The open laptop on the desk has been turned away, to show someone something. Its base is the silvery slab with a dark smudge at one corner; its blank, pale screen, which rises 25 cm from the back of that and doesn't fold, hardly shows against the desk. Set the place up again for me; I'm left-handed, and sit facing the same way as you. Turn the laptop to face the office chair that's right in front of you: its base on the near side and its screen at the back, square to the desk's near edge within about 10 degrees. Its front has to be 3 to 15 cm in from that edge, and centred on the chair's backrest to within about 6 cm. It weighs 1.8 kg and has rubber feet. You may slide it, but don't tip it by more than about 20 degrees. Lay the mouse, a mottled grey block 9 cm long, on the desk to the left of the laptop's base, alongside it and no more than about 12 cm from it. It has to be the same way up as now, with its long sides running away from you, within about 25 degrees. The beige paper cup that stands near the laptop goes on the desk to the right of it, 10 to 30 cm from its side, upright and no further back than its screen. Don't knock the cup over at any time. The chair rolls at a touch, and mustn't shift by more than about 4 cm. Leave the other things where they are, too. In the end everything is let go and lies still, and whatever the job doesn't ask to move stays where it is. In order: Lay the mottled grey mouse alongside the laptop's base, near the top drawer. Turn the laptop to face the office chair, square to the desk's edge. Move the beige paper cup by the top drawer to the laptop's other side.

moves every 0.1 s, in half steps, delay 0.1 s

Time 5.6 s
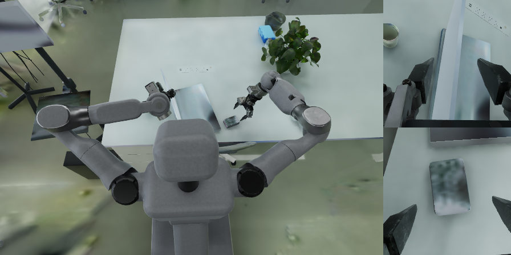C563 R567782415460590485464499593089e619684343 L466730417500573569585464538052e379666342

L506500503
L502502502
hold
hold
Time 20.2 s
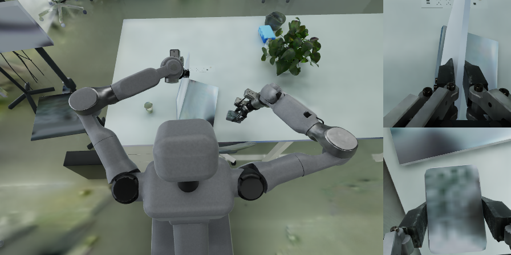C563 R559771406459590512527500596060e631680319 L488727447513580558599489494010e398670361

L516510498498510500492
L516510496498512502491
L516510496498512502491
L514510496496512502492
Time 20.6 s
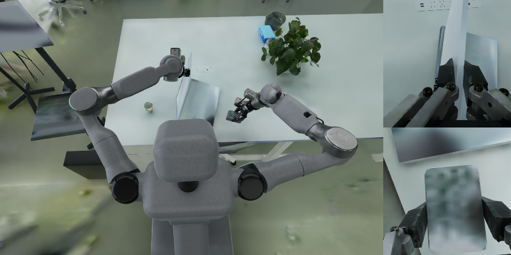C563 R559771406459590512527500596060e631680319 L490727448516580558599490487010e399670361

L514510496496512500492
L514508496498512500492
L514508496498510500492
L510510499496510500492
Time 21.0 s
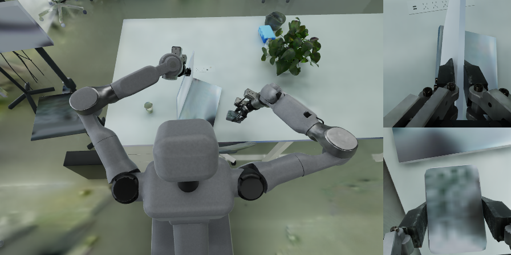C563 R559771406459590512527500596060e631680319 L492726449520580557597491479010e399670361

L508512501496510500492
L510510501498510500492
L510508499498512500492e502484496
L510508499498512500492e503476494
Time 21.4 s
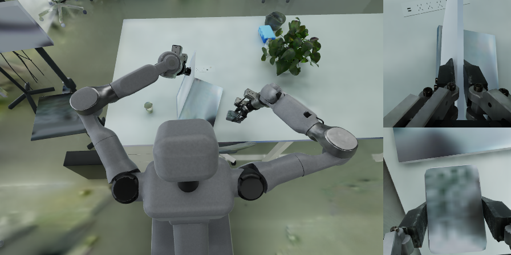C563 R559771406459590512527500596060e631680319 L493726450524580555596490473010e399671361

L506508499498510502492
L504510502498508502492
L506510501498510500492
L508512499496510500492e509470493
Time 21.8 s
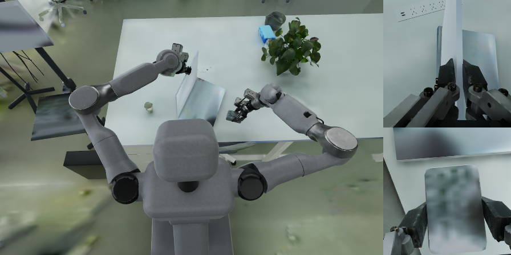C563 R559771406459590512527500596060e631680319 L495726451527580554594491466009e399667360

L508514499496510500492e513458491
L506512499498510502493
L502512496496506502492
L497514494e508482497
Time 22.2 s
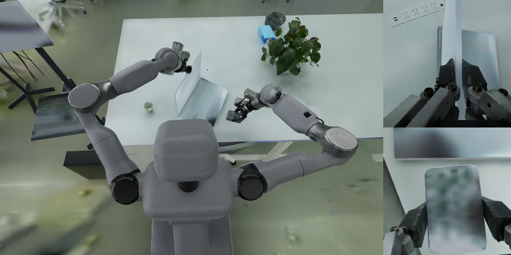C563 R559771406459590512527500596060e631680319 L496725453531580552591490460009e401663359

L497512494
L499512494
L499512494
L501512494
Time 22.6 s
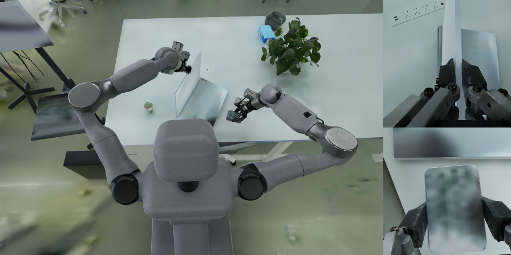C563 R559771406459590512527500596060e631679319 L496726453531580551591491459009e401660359

L501512494
L501510494
L501508494
L501508494
L503506494
L504506496
L504506496
L504506496
L504506496
L504506496
L502506496
L502506496
L504506496
L504506496
L490514501498496496493
L479524506495492490493
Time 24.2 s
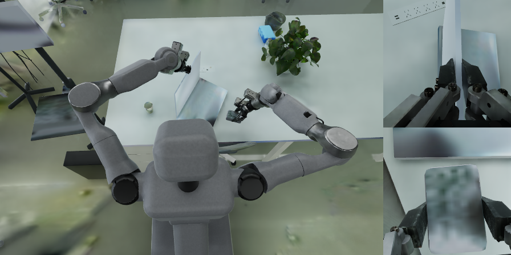C563 R559771406459590512527500596060e631679319 L495726453531580551591490460009e401661358

L471532507493490489493
L473532507493490489493e487490487
L477528507493492489493e493482487
L477528507495494490493
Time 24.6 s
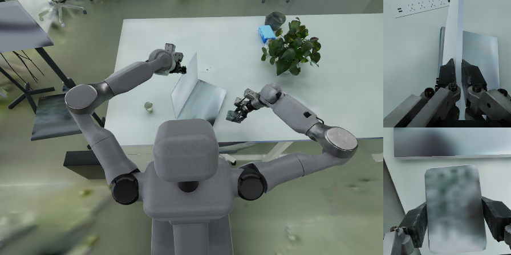C563 R559771406459590512527500596060e631679319 L489731455533580550593482467008e397662357

L479528506495494490493
L482526504495492492493
L484524504495494492493e498498496
L486524504495494492493e498496496
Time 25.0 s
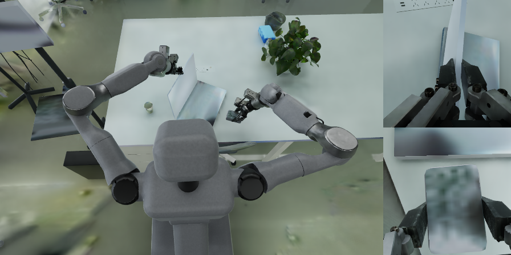C563 R559771406459590512527500596060e631679319 L485735457536579550593475473008e395663356

L486522504495494494493
L488522503496496496493
L488522503496496496493
L488522503495496494493
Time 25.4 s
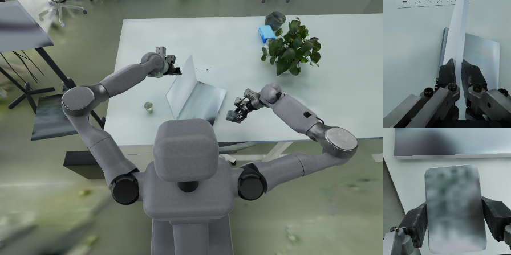C563 R559771406459590512527500596060e631679319 L483737458537578550593471476009e394662355

L494518501498498496516
L498514498498498498516
L500510496498500500513
L494514499498500504505
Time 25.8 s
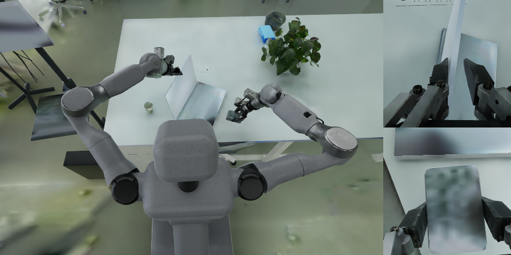C563 R559771406459590512527500596060e631679319 L483737458539578549592468477021e393664355

L490516501
L490516501
L490512501
L496522500
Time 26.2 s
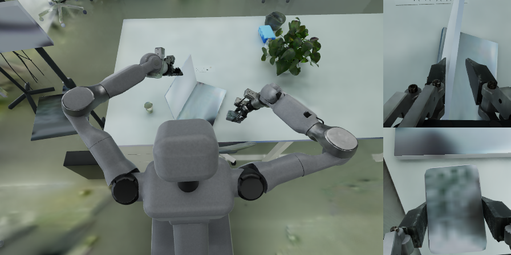C563 R559771406459590512527500596060e631679319 L483738458539578549592469477024e394664355

L502532502
L504536500
L506530497e509500505
L504518498500500500476e506494501
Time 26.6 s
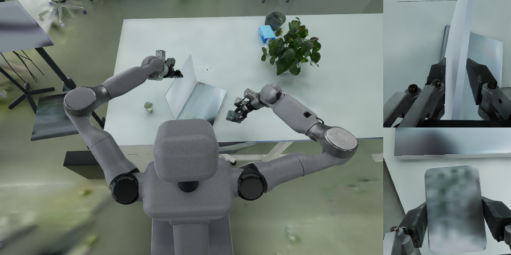C563 R559771406459590512527500596060e631679319 L483744458538578549592469478024e394665356

L502506498500500500476
L500498500500500500486
L502498500500500500490
L502498500500500500490
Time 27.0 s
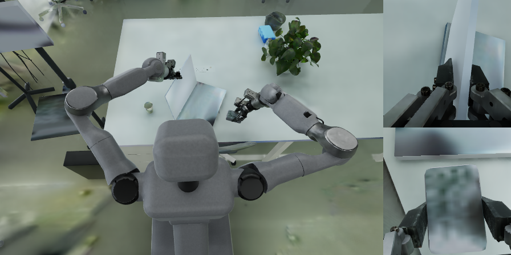C563 R559771406459590512527500596060e631679319 L483745458538579549593469478012e395664356

L502498500500500500490
L508490497502500502490
L513482494503500506490
L521474492503500508490
L525470491505502508490
L527470491505502508490
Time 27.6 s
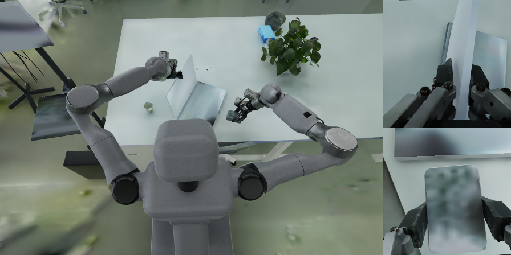C563 R559771406459590512527500596060e631679319 L485743457533580550594474478012e397662357

L527468491505502508490
L529466491507502509490
L531466491507500509490
L533466490505502510490
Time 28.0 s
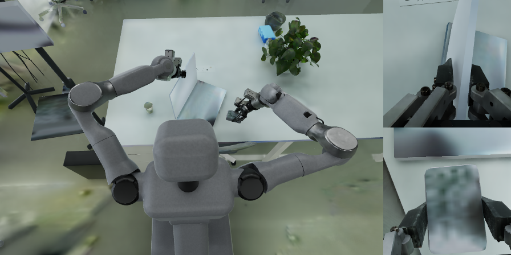C563 R559771406459590512527500596060e631679319 L489739455528581552596482478012e402658357

L533466490505502510490
L535466488507502509490e523490508
L535464488507502511490e523494508
L537466488507502511490
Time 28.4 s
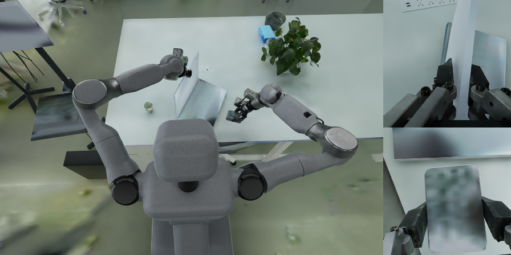C563 R559771406459590512527500596060e631679319 L494734453521581555597491477012e407654358

L537468490507500509490
L526476495505500506490
L512486499e502506504
L504492502e492510503
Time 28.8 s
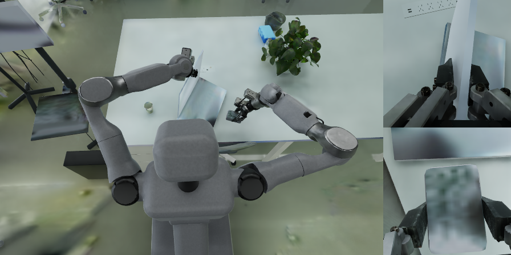C563 R559771406459590512527500596060e631679319 L499730451516580557597498476012e412651359

L504494502
L504492502
L504492502
L502494502
L502494502
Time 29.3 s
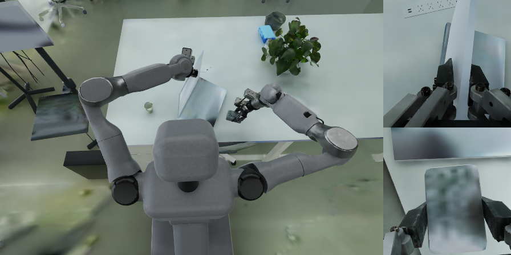C563 R559771406459590512527500596060e631679319 L500730451516580557597498476012e412653360

L502496502
L500496502
L500496502
L498498502
L498498502
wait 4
L500498502500500498490
hold
L502498502500502496490
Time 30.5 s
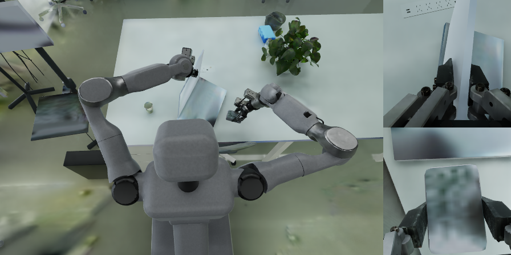C563 R559771406459590512527500596060e631679319 L500729451517580557597497476011e411653360

L504496502499504494490e483524506
L504498502500506496490e483526508
L504498502500508498490
L508496501500510498490
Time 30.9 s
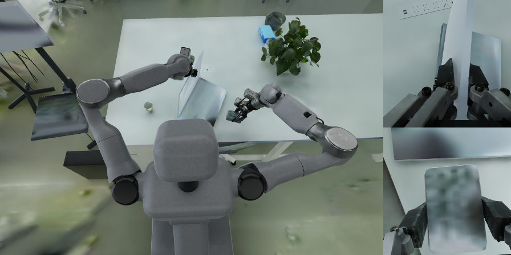C563 R559771406459590512527500596060e631679319 L500729451520580556596495473011e409656361

L512496501498510498491
L512494499498510498491
L512494499500510498491
L514494498500510496491
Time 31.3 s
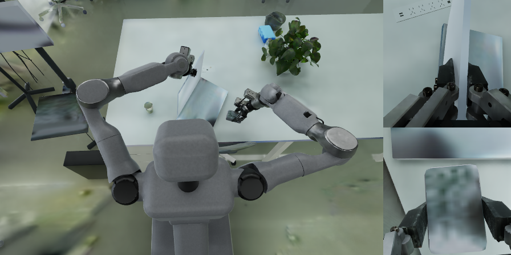C563 R559771406459590512527500596060e631679319 L500729452523580555594496466010e408657361

L512494499500510496492
L512494501500510498492e505482493
L512492501500510498492e511474491
L508490503500510498492
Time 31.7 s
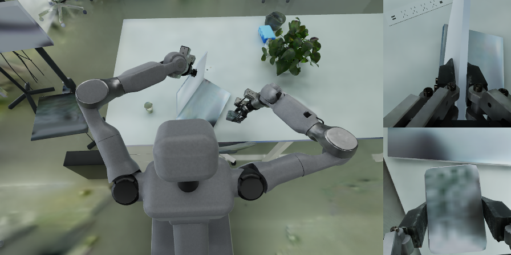C563 R559771406459590512527500596060e631679319 L502730452528580553591495460009e408656360

L506490503500510498492
L507490505500508498492e509478491
L509490505500508498492e515470488
L508490503500508498492
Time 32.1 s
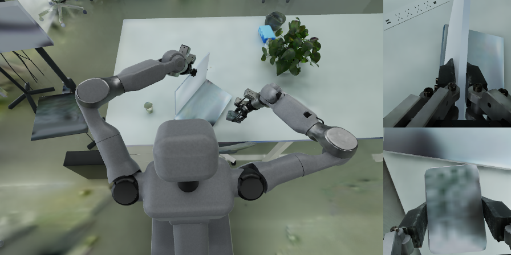C563 R559771406459590512527500596060e631679319 L503730452531581550588495453009e409654359

L510490503500510498492
L509490505500508498492e513476491
L509490505500508496493e519470488
L509488505502510498493
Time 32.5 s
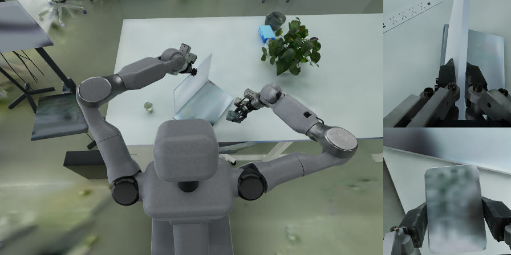C563 R559771406459590512527500596060e631679319 L504730452534581548585495447009e411650358

L509490505502508498492
L507490505500508498493e517478492
L509490505500508498493e523474491
L507488505500508498493
